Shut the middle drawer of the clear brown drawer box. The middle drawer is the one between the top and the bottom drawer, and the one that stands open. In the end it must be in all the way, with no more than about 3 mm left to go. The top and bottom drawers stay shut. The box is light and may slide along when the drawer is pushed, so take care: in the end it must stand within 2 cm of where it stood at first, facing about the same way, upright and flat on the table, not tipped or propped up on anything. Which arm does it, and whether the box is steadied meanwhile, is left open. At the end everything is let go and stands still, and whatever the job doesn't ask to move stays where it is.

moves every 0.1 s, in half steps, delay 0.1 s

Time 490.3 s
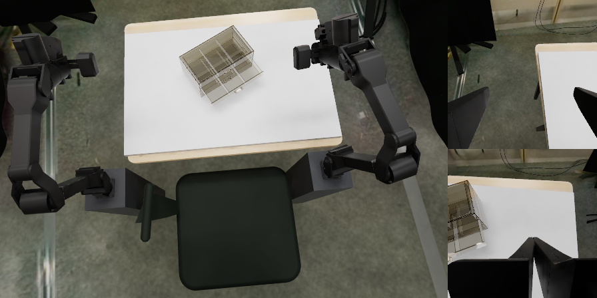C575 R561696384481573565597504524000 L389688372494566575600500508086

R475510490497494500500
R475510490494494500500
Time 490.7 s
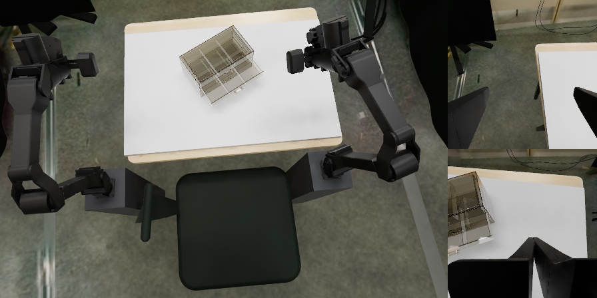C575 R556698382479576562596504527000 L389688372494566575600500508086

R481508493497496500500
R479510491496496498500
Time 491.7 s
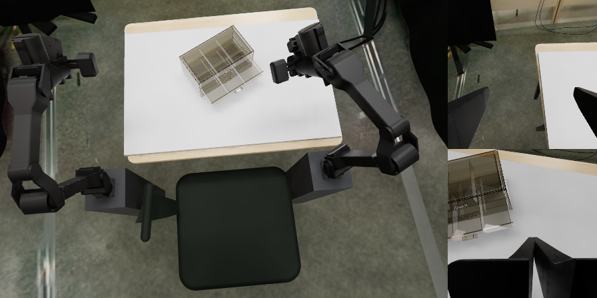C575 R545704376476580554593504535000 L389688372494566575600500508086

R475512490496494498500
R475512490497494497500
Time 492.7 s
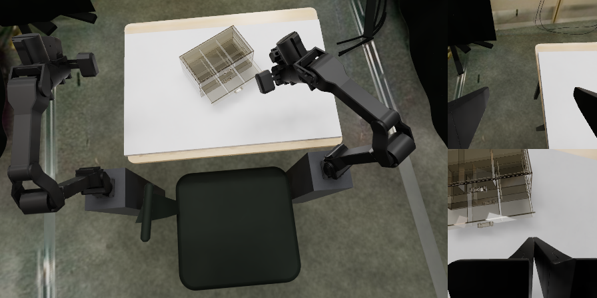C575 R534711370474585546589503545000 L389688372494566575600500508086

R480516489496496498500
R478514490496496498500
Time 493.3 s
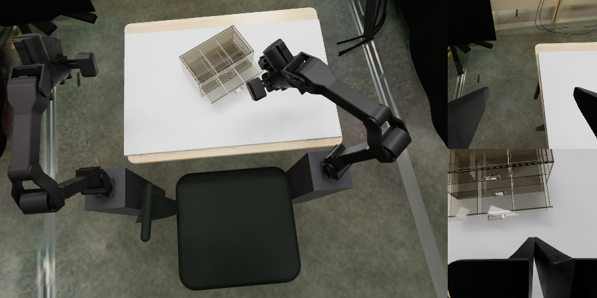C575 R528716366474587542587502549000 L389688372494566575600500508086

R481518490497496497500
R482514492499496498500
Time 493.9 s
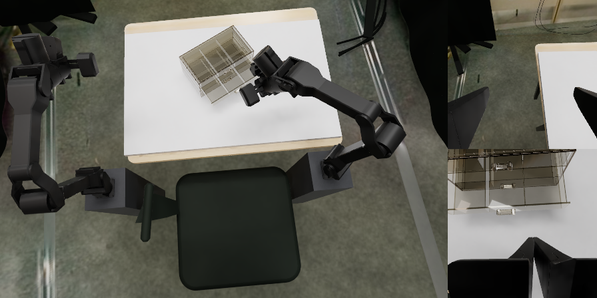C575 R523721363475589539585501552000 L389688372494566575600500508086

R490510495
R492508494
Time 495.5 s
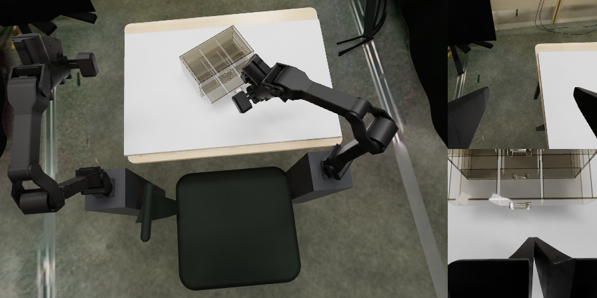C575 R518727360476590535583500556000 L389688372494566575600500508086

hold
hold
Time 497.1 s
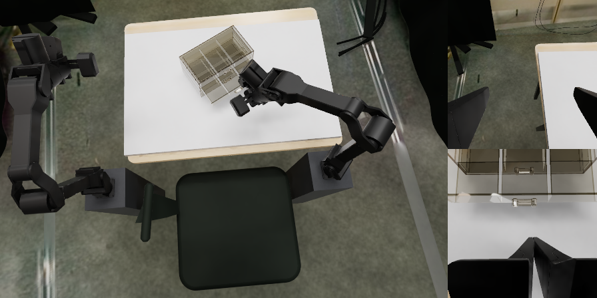C575 R517734360476590536583500556000 L389688372494566575600500508086

R491530505
R490530504502498499500
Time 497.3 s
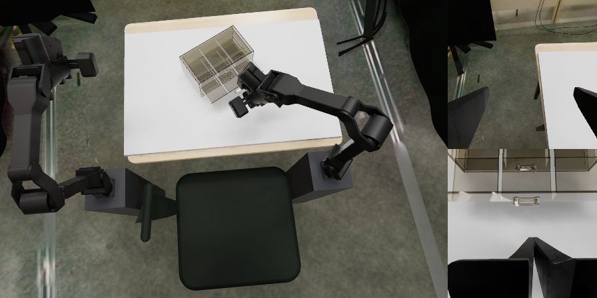C575 R516737360476590536583500556000 L389688372494566575600500508086

R490528504
R494516502
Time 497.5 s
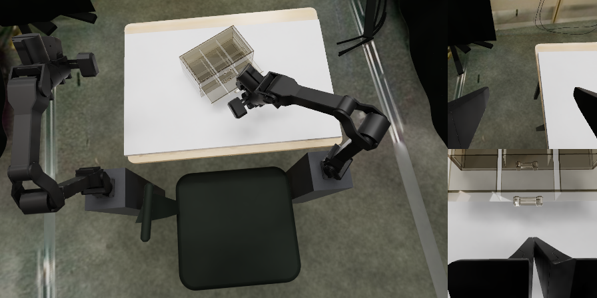C575 R515740360476590536583500557000 L389688372494566575600500508086

R492514509
R486514517
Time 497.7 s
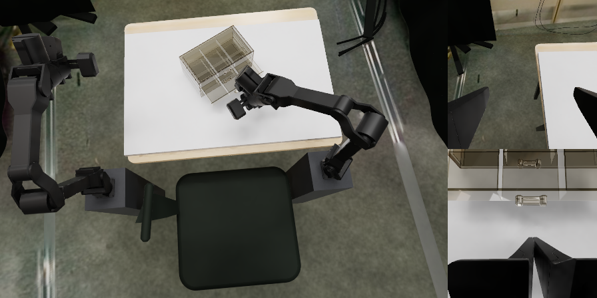C575 R514741361476590536582500557000 L389688372494566575600500508086

R483516520
R482514519
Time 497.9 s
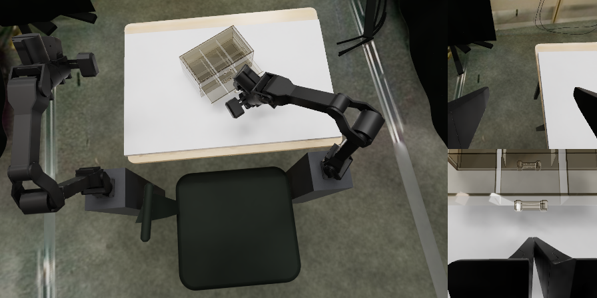C575 R513742363476590536583499556000 L389688372494566575600500508086

R483510520
R483502523
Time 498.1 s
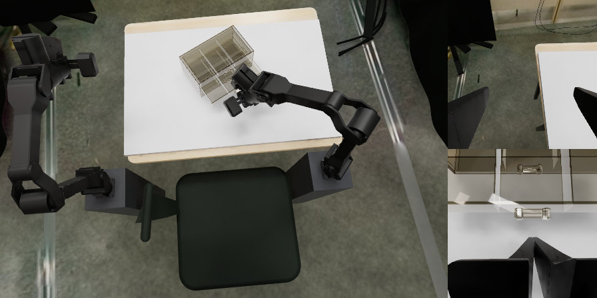C575 R511744365476590536583499556000 L389688372494566575600500508086

R481500524
R486500517
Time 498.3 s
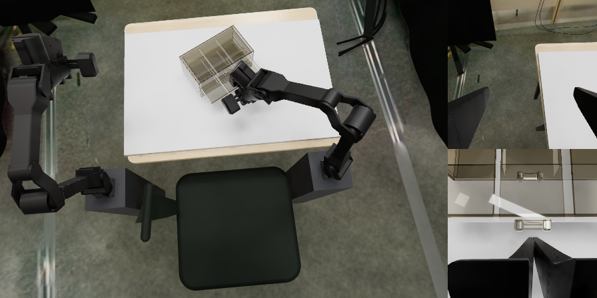C575 R509744368476590536583499556000 L389688372494566575600500508086

R487502516
R484498522
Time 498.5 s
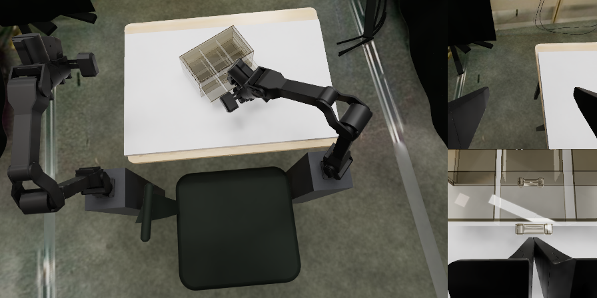C575 R508744369476590536583499556000 L389688372494566575600500508086

R484498524
R487500516
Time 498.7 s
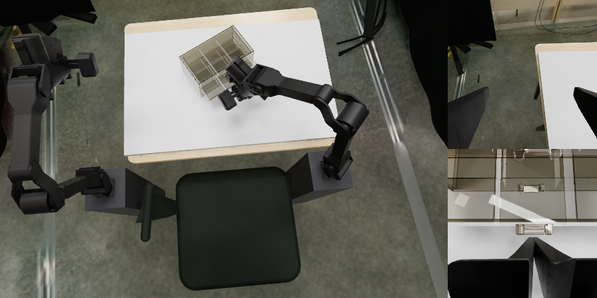C575 R507744371476590536583499556000 L389688372494566575600500508086

R487500516
R487498519
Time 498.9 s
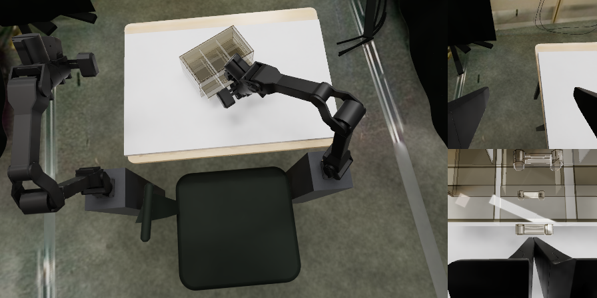C575 R506744373476590536583500556000 L389688372494566575600500508086

R486498520
R487500519
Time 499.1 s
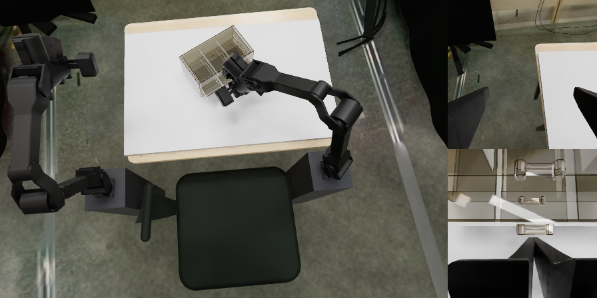C575 R504744374476590536582500557000 L389688372494566575600500508086

R491498513
R491500511
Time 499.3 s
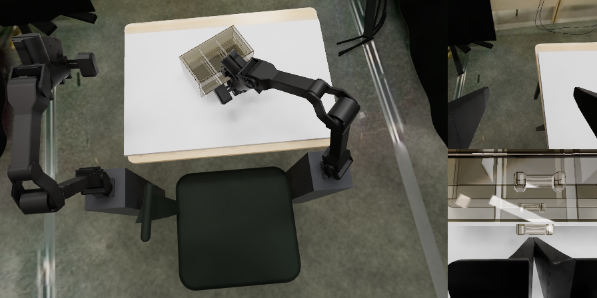C575 R503744376476590536582500557000 L389688372494566575600500508086

R491500511
R489498512
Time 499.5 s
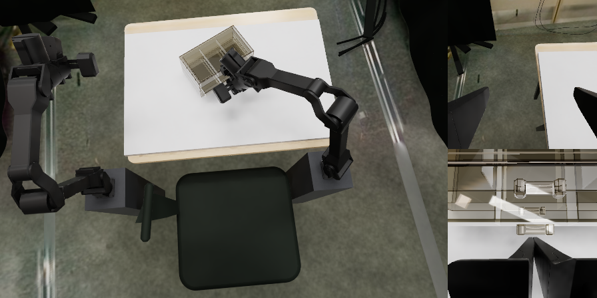C575 R502744377476590536583500556000 L389688372494566575600500508086

R491500511
R492500509
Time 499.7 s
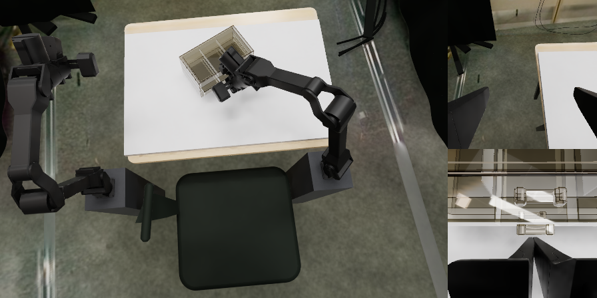C575 R502744378476590536583500556000 L389688372494566575600500508086

R494500511
R495500510
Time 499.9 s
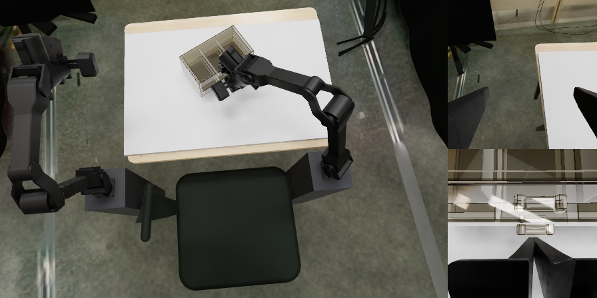C575 R501744379476590536583499556000 L389688372494566575600500508086

R494500508
R494498505
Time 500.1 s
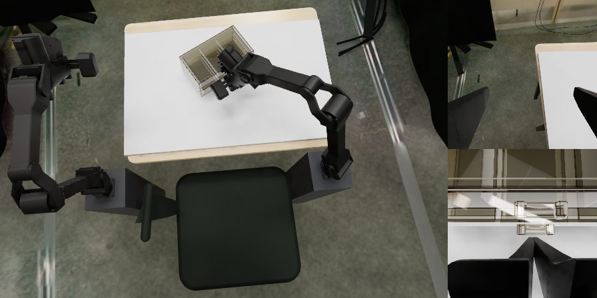C575 R501744380476590536582500557000 L389688372494566575600500508086

R492500507
R492498509
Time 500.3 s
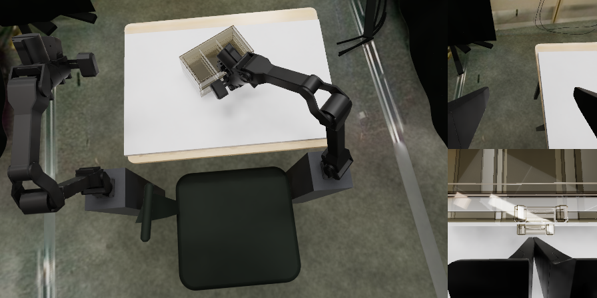C575 R500744380476590536583500556000 L389688372494566575600500508086

R495498510
R495500507
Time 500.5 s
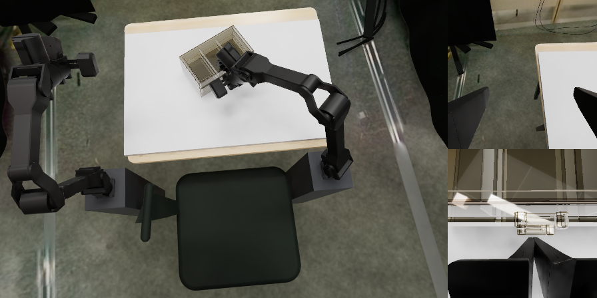C575 R500744381476590536583500557000 L389688372494566575600500508086

R494500508
R494500508
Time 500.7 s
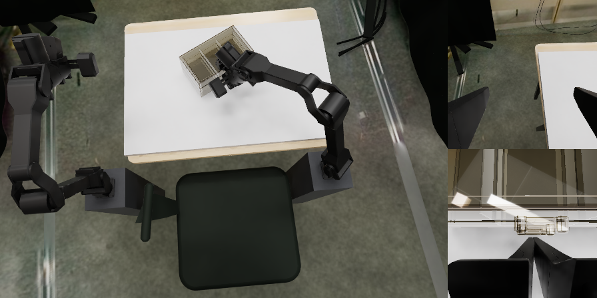C575 R499744382476590536583500556000 L389688372494566575600500508086

R496498511
R495500507
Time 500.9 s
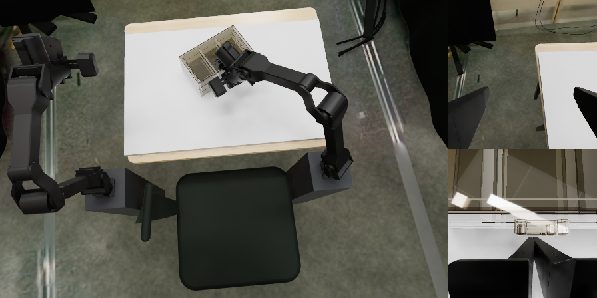C575 R499744382476591535582500557000 L389688372494566575600500508086

R497500503
hold
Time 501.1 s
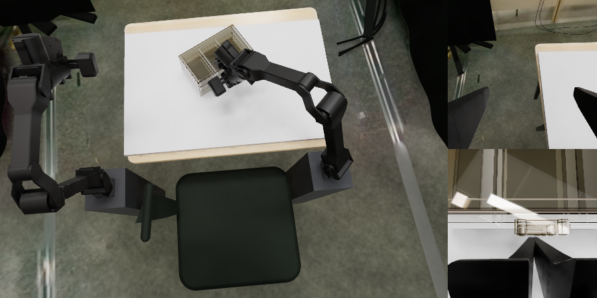C575 R498744383476591535582500557000 L389688372494566575600500508086

R497498503
hold
R497498503
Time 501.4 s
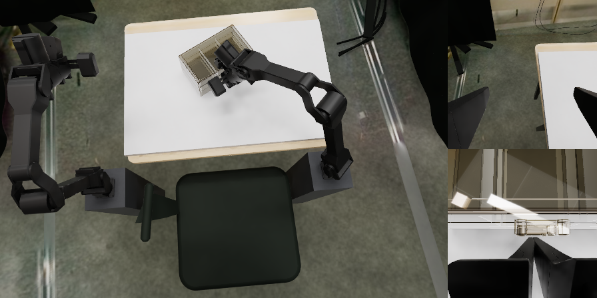C575 R498744383476591535582500557000 L389688372494566575600500508086

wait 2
R506494492
R513492481
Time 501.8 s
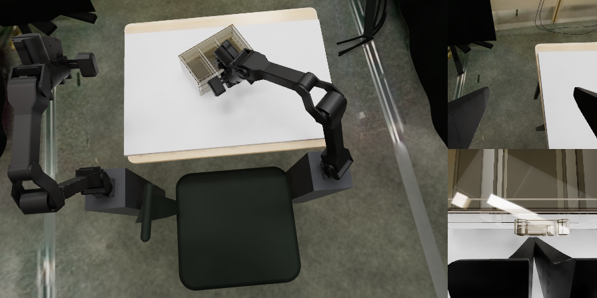C575 R498744383476590536582500557000 L389688372494566575600500508086

R516492476
R519494476
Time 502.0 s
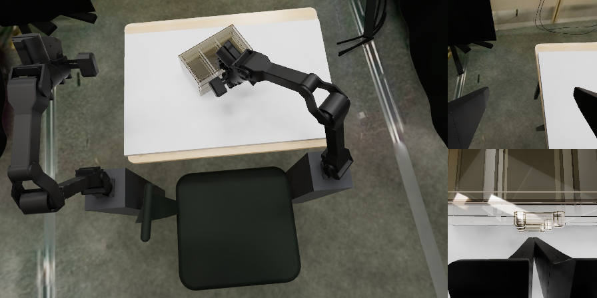C575 R500743380476590536582500557000 L389688372494566575600500508086

R513498481
R513492484499500498540
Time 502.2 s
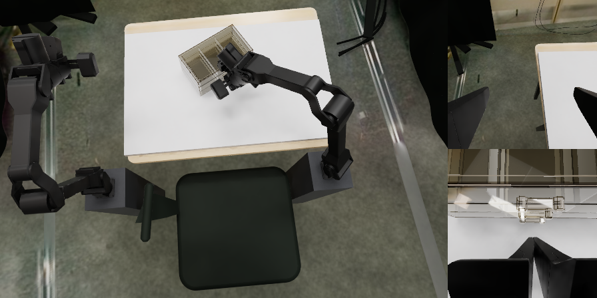C575 R501742378476590536582500557000 L389688372494566575600500508086

R514486483499500498540
R516482481499500498540
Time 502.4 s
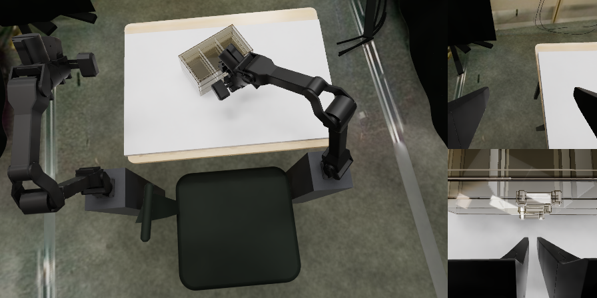C575 R502741378476590536582500557019 L389688372494566575600500508086

R513480481500500500540
R514482480499502498538
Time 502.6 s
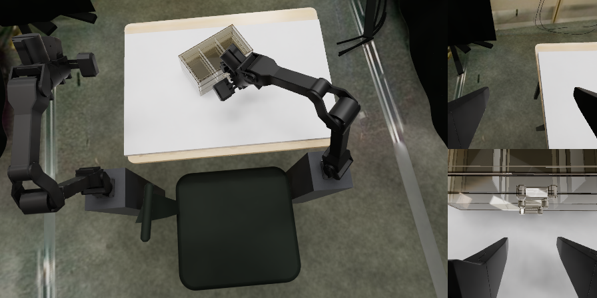C575 R503738375476590535582500557059 L389688372494566575600500508086

R514484480499502498527
R514488483499500498505
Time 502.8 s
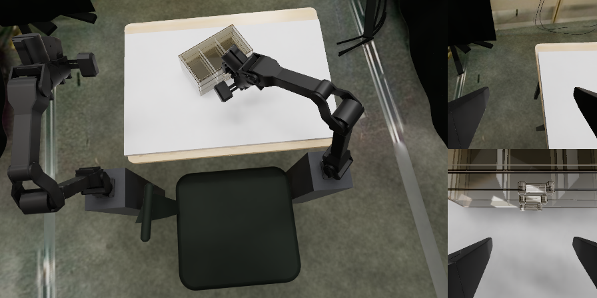C575 R505736373476590535582500557088 L389688372494566575600500508086

R511484488
R509478489
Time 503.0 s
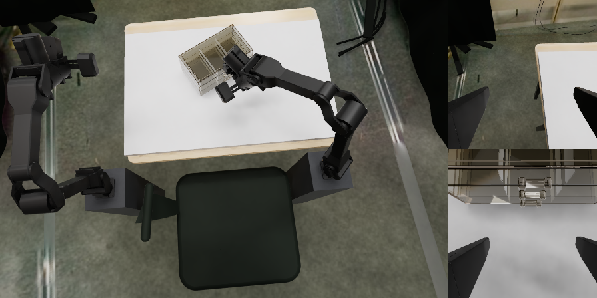C575 R506734372476590535582500557086 L389688372494566575600500508086

R508474491
R506472489
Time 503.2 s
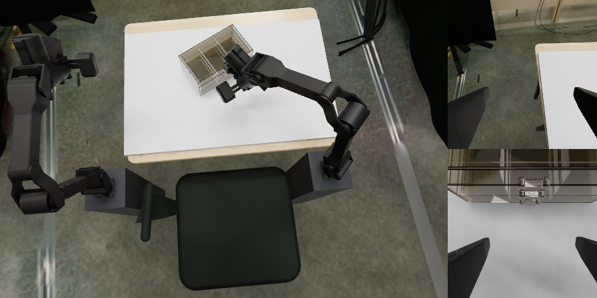C575 R506732371476590535582499557086 L389688372494566575600500508086

R509472489
R508474488
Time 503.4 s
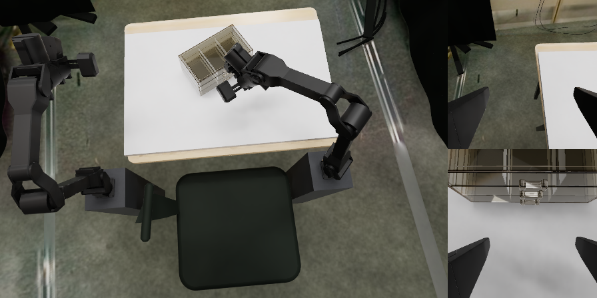C575 R507729370476590535582499557086 L389688372494566575600500508086

R508480491
R505478493
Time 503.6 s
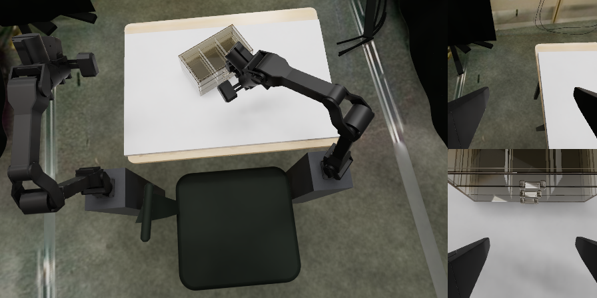C575 R507726369476590535582499557086 L389688372494566575600500508086

R506476495
R505470496
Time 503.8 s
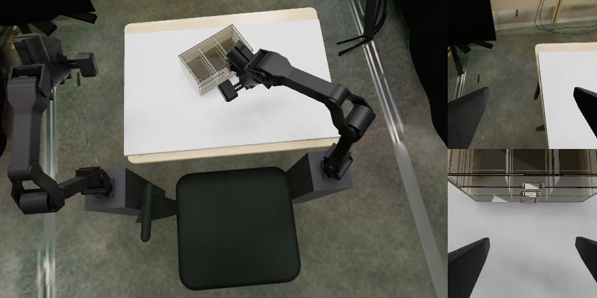C575 R508724369476590535582499557086 L389688372494566575600500508086

R505474493
R503480495
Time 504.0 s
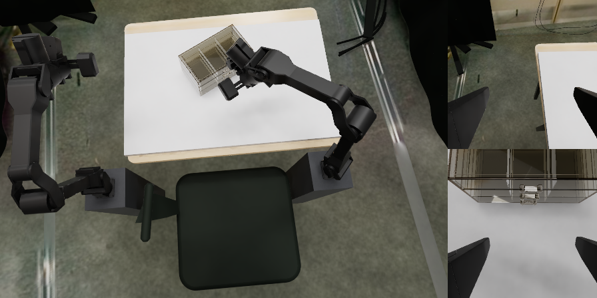C575 R508721369476590535582499557086 L389688372494566575600500508086

R502492499
hold
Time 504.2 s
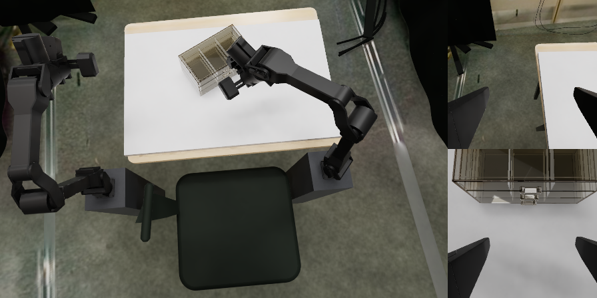C575 R508719368476590536582499557086 L389688372494566575600500508086

hold
hold
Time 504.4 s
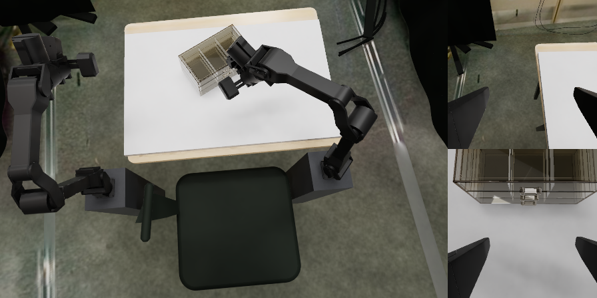C575 R508719369476590536582499557086 L389688372494566575600500508086

hold
hold
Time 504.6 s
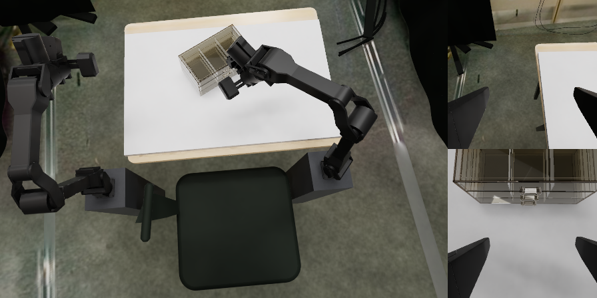C575 R508719368476590536582499557086 L389688372494566575600500508086

hold
hold
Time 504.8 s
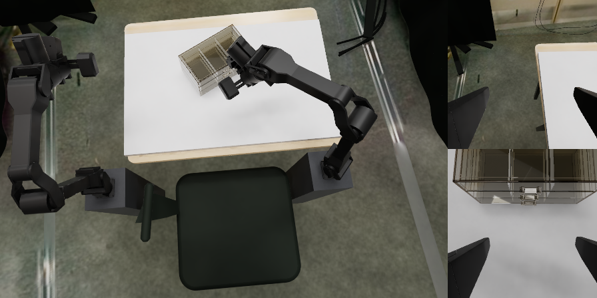C575 R508719368476590536582499557086 L389688372494566575600500508086

hold
hold
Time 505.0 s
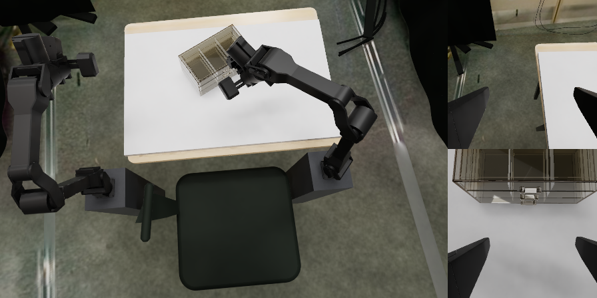C575 R508719368476590535582499557086 L389688372494566575600500508086

hold
hold
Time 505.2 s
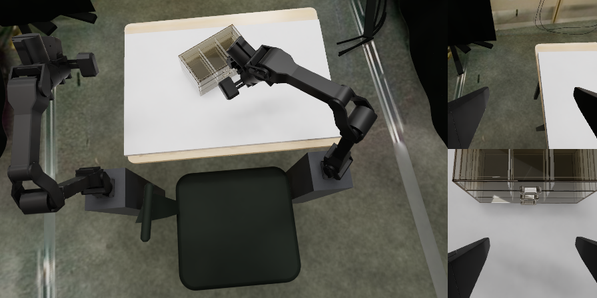C575 R508719368476590535582499557086 L389688372494566575600500508086

hold
hold
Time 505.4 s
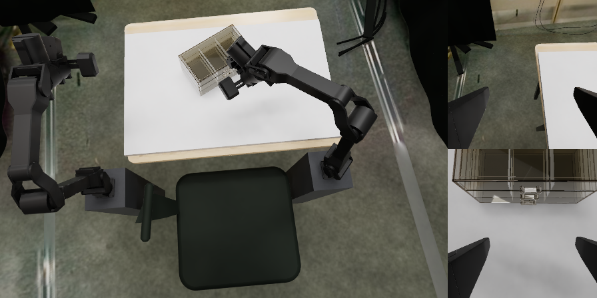C575 R508720368476590535582499557086 L389688372494566575600500508086

done
